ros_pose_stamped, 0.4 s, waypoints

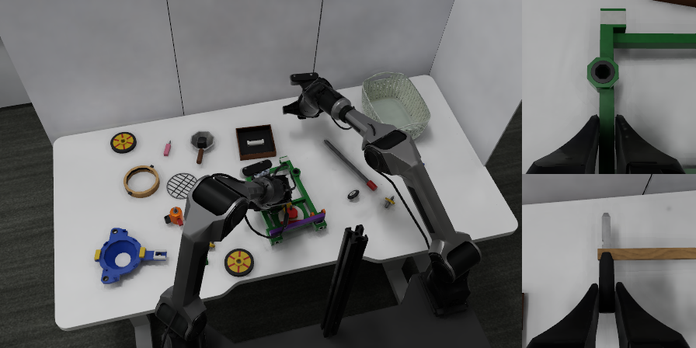R 577 -118 59, 49 -3 -87, -6 -100 0, 12. L 320 73 40, 48 11 -87, 16 -99 -3, 12. Camera -433 230 1231, 57 -12 -81, -21 -98 0
right_pose: {position: {x: 0.5774, y: -0.1185, z: 0.0590}, orientation: {x: 0.967, y: -0.029, z: 0.253, w: 0.006}}
right_gripper: {position: 0.0125}
left_pose: {position: {x: 0.3204, y: 0.0732, z: 0.0401}, orientation: {x: -0.965, y: -0.071, z: -0.251, w: 0.036}}
left_gripper: {position: 0.0120}

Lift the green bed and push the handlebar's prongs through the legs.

right_pose: {position: {x: 0.5774, y: -0.1185, z: 0.0590}, orientation: {x: 0.967, y: -0.028, z: 0.253, w: 0.006}}
right_gripper: {position: 0.0000}
left_pose: {position: {x: 0.3244, y: 0.0680, z: 0.0498}, orientation: {x: -0.963, y: -0.084, z: -0.256, w: 0.023}}
left_gripper: {position: 0.0000}
